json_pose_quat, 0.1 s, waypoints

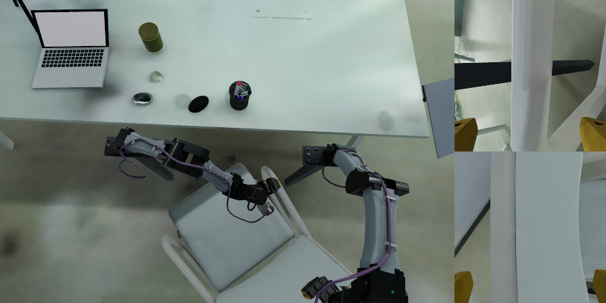R -494 -260 237, -41 31 -86, 78 60 -16, 85. L -136 -184 -82, 16 -76 -63, -38 54 -75, 73. Camera -273 -3 1028, 26 1 -97, 5 -100 0
{"right": {"position": [-0.494, -0.260, 0.237], "rotation": [0.260, -0.445, -0.856, -0.043], "gripper": 0.085}, "left": {"position": [-0.136, -0.184, -0.082], "rotation": [0.014, 0.208, -0.878, 0.432], "gripper": 0.073}}

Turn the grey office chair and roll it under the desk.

{"right": {"position": [-0.514, -0.261, 0.226], "rotation": [0.271, -0.447, -0.851, -0.048], "gripper": 0.084}, "left": {"rotation": [0.014, 0.209, -0.875, 0.436]}}
